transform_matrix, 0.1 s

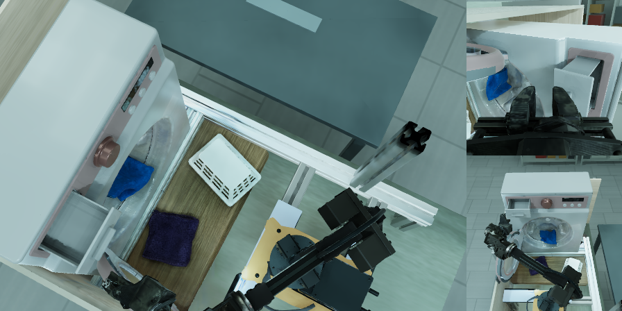R 231 166 418, 83 -7 -55, 55 -2 83, 19. Camera 86 94 1147, 11 -22 -97, -89 -46 0
matrix: 0.071 0.554 0.830 0.231 0.997 -0.021 -0.071 0.166 -0.022 0.833 -0.554 0.418; gripper: 0.019

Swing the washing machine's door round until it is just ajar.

matrix: 0.086 0.693 0.716 0.225 0.996 -0.038 -0.083 0.198 -0.031 0.720 -0.693 0.403; gripper: 0.020
